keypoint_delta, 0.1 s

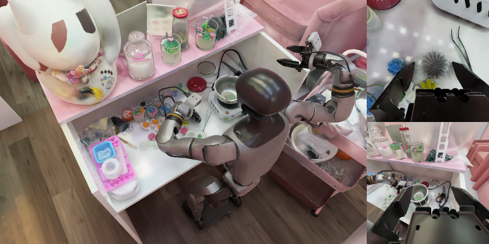R 372 673 718, -78 31 55, 59 5 81, 82. L 49 991 663, 34 86 38, 76 -2 -64, 75. Camera 1005, 1 84 54, 100 -1 0

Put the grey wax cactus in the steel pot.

R500500500 L500500500496501503503500497
